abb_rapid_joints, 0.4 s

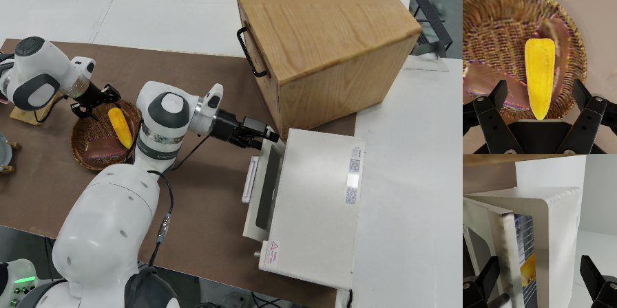R joints 9 10 1 -114 -59 94 36, 545 -493 194, -5 -88 -47, -4 -46 89, 87. L joints -21 26 -8 -90 3 116 -67, 619 90 100, 0 0 -100, 64 -77 0, 84. Camera 250 -583 925, 32 24 -92, 21 -96 -18
T_ROB_R: MoveAbsJ [9.3,10.5,1.1,-114.2,-58.8,94.1,36.2], vmax, fine, tool0;
T_ROB_R: g_MoveTo 87.1;
T_ROB_L: MoveAbsJ [-20.7,25.8,-8.4,-89.8,3.1,116.1,-67.5], vmax, fine, tool0;
T_ROB_L: g_MoveTo 84.1;

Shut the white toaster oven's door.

T_ROB_R: MoveAbsJ [6.6,8.0,-1.2,-117.2,-62.9,99.2,32.9], vmax, fine, tool0;
T_ROB_R: g_MoveTo 87.4;
T_ROB_L: g_MoveTo 84.7;
